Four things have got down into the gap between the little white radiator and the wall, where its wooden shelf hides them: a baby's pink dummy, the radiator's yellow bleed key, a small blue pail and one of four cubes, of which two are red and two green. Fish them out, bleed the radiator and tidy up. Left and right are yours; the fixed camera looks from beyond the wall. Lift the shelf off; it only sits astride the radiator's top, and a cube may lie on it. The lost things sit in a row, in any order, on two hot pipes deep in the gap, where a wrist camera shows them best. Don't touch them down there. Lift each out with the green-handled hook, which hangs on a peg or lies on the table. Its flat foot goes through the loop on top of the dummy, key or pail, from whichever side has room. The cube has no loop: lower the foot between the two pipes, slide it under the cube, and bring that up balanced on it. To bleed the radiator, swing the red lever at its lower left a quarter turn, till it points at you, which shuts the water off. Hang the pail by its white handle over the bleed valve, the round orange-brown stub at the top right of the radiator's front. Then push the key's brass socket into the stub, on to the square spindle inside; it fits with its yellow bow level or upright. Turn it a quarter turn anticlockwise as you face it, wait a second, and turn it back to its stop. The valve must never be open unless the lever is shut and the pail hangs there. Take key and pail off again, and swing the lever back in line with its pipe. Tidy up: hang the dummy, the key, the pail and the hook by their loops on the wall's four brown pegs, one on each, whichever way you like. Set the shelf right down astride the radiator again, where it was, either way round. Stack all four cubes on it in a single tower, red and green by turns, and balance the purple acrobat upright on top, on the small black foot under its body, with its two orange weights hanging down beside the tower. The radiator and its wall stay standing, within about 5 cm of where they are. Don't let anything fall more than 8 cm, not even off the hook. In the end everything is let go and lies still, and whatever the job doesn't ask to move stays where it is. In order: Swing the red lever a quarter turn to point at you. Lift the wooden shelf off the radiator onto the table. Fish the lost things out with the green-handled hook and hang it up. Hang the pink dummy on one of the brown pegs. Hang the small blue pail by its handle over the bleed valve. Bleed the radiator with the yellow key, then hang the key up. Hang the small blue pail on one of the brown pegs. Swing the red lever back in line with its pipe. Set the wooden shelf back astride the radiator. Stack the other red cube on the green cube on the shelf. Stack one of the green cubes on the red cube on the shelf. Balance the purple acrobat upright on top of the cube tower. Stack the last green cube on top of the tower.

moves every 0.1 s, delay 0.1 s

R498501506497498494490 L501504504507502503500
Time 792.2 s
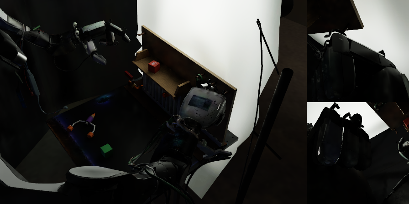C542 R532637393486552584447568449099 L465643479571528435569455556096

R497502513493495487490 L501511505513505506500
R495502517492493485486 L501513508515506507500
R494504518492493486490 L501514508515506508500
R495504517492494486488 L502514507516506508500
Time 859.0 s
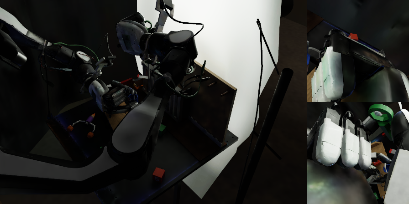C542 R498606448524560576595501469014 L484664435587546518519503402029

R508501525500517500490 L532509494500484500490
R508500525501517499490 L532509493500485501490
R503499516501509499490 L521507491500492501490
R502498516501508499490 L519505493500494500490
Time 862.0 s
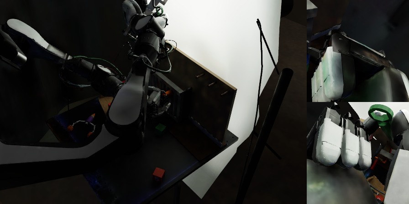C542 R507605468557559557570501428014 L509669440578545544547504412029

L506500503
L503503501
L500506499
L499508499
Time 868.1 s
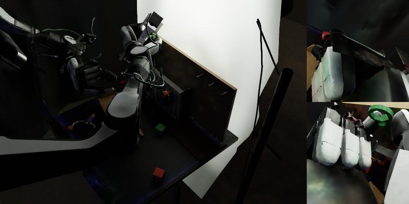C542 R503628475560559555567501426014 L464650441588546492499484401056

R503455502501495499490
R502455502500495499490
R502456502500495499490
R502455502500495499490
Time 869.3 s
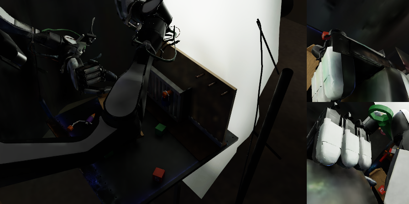C542 R499596467542561567584501446014 L464650441588546492499484401056

R492503476500492501490
R490508472500488501490
R488514466499485501490
R491516465499485501490
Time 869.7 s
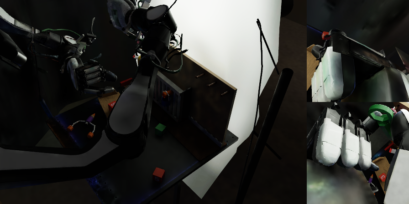C542 R493597458531561573592501460014 L464650441588546492499484401056

R492516466499485501490
R492515466499484501490
R496509479499491501490
R497507482500492501490
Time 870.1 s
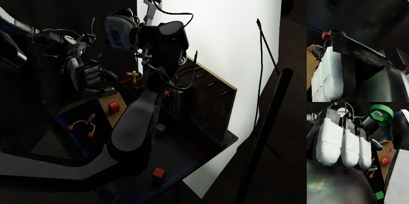C542 R488603446515562577598501480014 L464650441588546492499484401056

R496507481501491501490
R494509480499490501490
R499506487499495501490
R499504490500497501490
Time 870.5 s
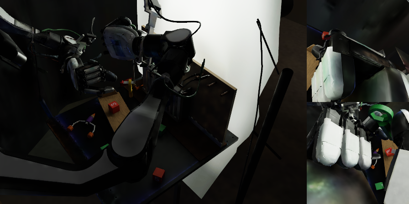C542 R486606439505562578600501493014 L464650441588546492499484401056

R498502491501496501490
R497503490500495500490
R497504491500496500490
R499503493500497500490
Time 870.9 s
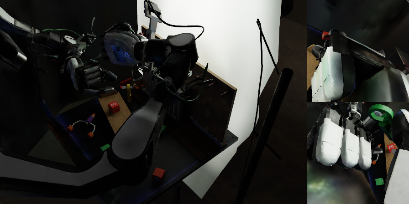C542 R484608436500562578600501499014 L464650441588546492499484401056

R499502493500497501490
R498502493500497501490
R498502494500497501490
R500501496
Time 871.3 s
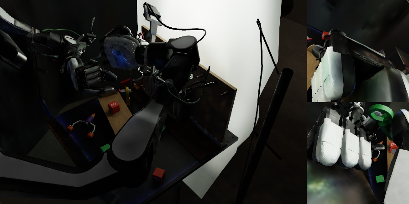C542 R483609433497562578600501503014 L464650441588546492499484401056

R501500498
hold
hold
hold
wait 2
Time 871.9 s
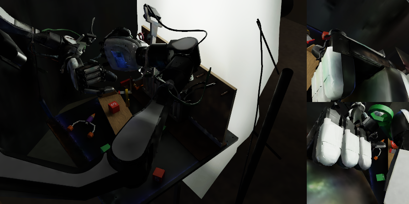C542 R483609432495563578600502505014 L464650441588546492499484401056

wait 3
L508501487498500499500
L515501476496500499500
L517502470495500499500
L514502471496501499500
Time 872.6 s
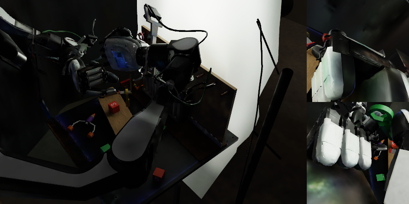C542 R483609432495562578600502504014 L467651438589546492500483402056

L514505482498501500496
L515507491
L515508496
L510506496
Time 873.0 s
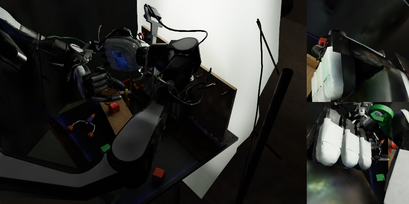C542 R483609432495562578600502504014 L472652432589545491500480402056

L509505495
L509504496
L509504496
L509504496
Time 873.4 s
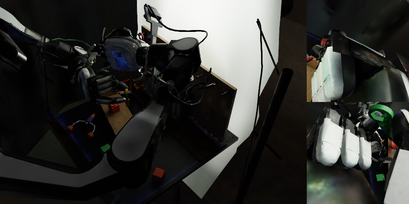C542 R483609432495562578600502504014 L475654432589545491500480402056

L509504496
L509504496
L506502496
L503501496500501500460
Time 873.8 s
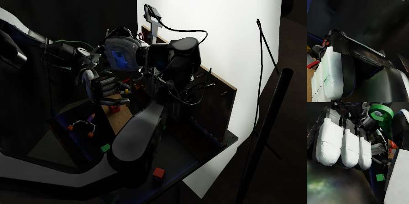C542 R483609432495562578600502504014 L477655432589545491500480402056

L501500497500501500460
L501500498500500500460
L501500499500500500472
L501500499499500500472
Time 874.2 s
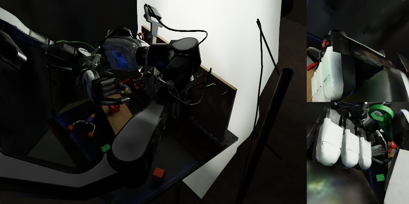C542 R483609432496562578600502504014 L478656431589545490499480402031

L501500499500500500472
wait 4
L498495501
L495490501
L492492501
L489497503
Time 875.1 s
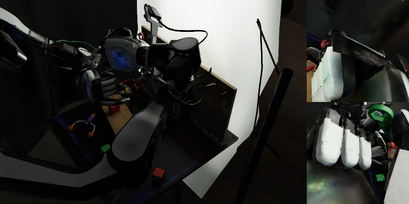C542 R483609432496562578600502504014 L477655430588546490499480402031

L486500502
L484501501
L485499500
L487498501
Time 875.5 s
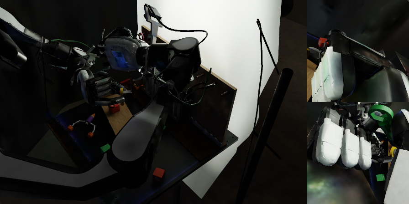C542 R483609432496562578600502504014 L473654430589545490499480402031

L488498501
L492499501
L493499501
L493498501
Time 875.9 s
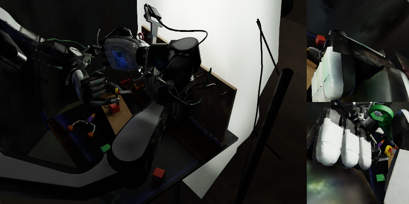C542 R483609432496562578600502504014 L470654430589545490499480402031

L491499501
L491499501
L494499501
L497499501
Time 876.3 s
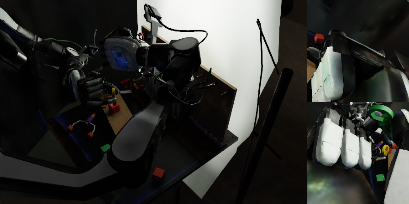C542 R483609432496562578600502504014 L467654429589545490499480402031

L499499501
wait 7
R514503500500502499490 L502496500505503498490
R529506500500505499490 L505493501510505495490
R526506500500505500490 L505493502508504495490
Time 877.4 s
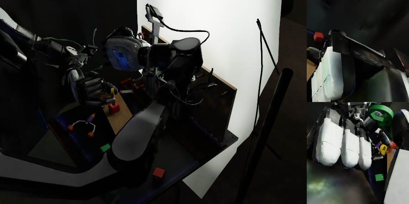C542 R486609432497562579600501503014 L467654429589545489496484401031

R524511494499510500490 L508494501509505495490
R525516488500516501490 L510496498513508494490
R530519484500519501490 L513495498515509492490
R533521481499520500490 L514494497515509491490
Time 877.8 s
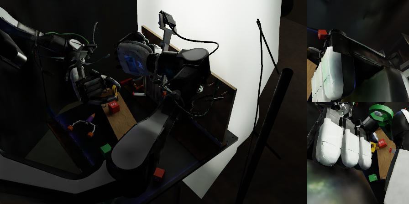C542 R498614430511561578599502484014 L469651430592538488486504401031

R532520481499520500490 L514495497515509492490
R530520482500520500490 L514496498515509492490
R529521482500520500490 L514497498515509492490
R529521482499520501490 L514498498515509492490
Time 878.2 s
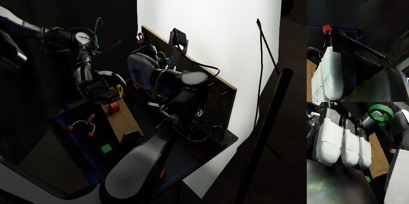C542 R508621425529561573592502462014 L473650430594532485477524406031

R529521482499519501490 L514499498515509492490
R529520482499519500490 L515499498515509493490
R529521482499519500490 L515500497515509493490
R529521483499519501490 L515501496515509492490
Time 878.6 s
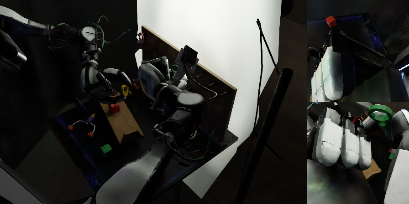C542 R519628419547561564580502440014 L477650431594526480469546417031

R528522483499520501490 L515503497516509492490
R527522484499519501490 L516504498516508492490
R525521487498517502490 L516504498515508492490
R525520491498515502490 L515505497515508492490
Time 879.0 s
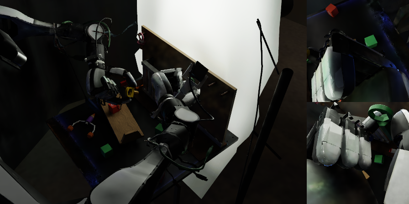C542 R530635414561561550562502421014 L481652431594521473466566433031

R521511502499509501490 L515506497516509493490
R516505512 L515507497516509493490
R515501516 L516507496515508492490
R514501516 L516508496515508492490
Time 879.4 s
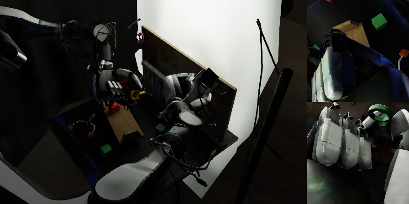C542 R539639413566563541552502415014 L486655431592519466466582453031

R512504513 L515509496515509492490
R510507511 L515510497516509492490
R507509509 L515512497516508492490
R505510507 L513512496514508493490
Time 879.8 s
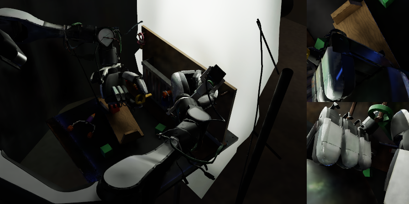C542 R544640418566562542552502415014 L490659431590517459471593476031

R501508505 L509509496509506496490
R499504503 L509506498507504497490
R499502502 L510505500506503497490
L511505500506503496490
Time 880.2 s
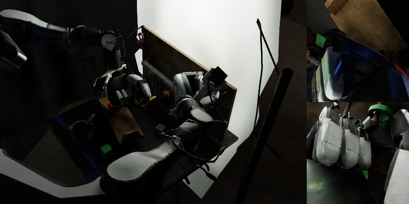C542 R545642419566562542552502415014 L493662430587517455475596490031

L508503499503502498490
L507502500
L508501502
L509501503
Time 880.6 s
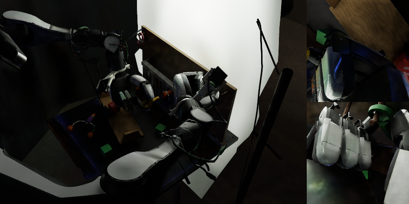C542 R545642419566562542552502415014 L496663431587517453478597494031

L508501502
L506501500
L504500498
L502500498
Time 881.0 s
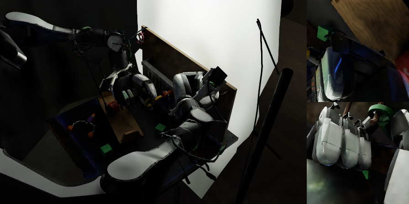C542 R545642419566562542553502415014 L498664433587517454478597494031

L502500498
L502500498
L502500499
hold
hold
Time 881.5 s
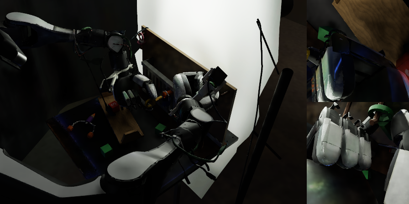C542 R545642419566562542553502415014 L498664432587517453478597494031

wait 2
R500500499500499500514
R499500500500499500511
R500500500500500500508
R500500500500500500505
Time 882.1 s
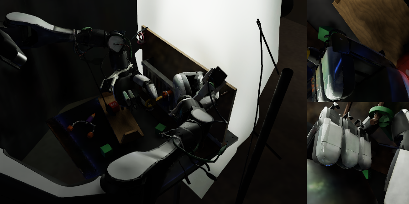C542 R545642419565562543553502415015 L498664432587517453478597494031

R500500500500500500505
hold
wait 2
R492500493
R485499486500501499500
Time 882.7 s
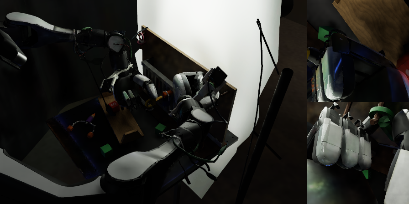C542 R544642419566562543553502415016 L498664432587517453478597494031

R480501483
R480503482
R487518487499500502517
R494532493498498503517
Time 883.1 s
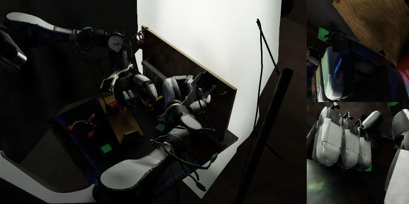C542 R537643414566561543553502415017 L498664432587517453478597494031

R497537497497498503513
R497538500498498502521
R496538501499498503519
R496538500498498503514
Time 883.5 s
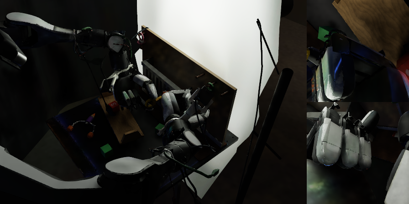C542 R536657413564564543555501417035 L498664432587517453478597494031

R496525501498499502510
R497519501499499501509
R498517501500499501508
R499518499499499501507
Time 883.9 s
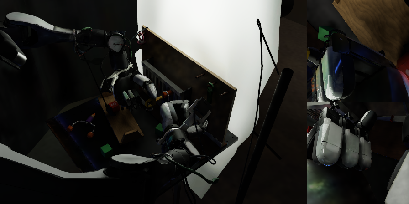C542 R535665413562565543556501417040 L498664432587517453478597494031

R499516499499499501506
R499512500500499501505
R499510501500500501505
R499510501499500500505
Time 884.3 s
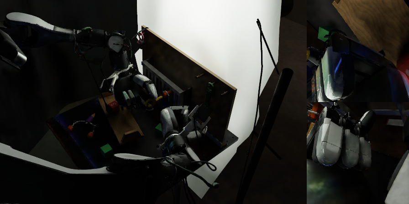C542 R535670412561566543557501418042 L498664432587517453478597494031

R499507501500499500505
R499507500
R500507499
R500507499
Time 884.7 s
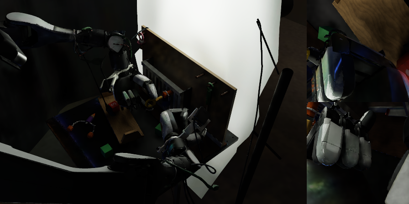C542 R535673412561566544558501418043 L498664432587517453478597494031

R499504500
hold
hold
hold
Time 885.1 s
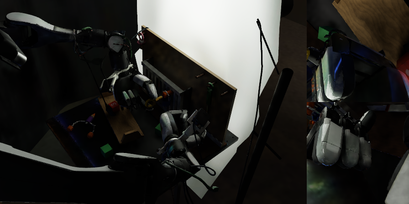C542 R535674412561566544558501418043 L498664432587517453478597494031

hold
hold
hold
hold
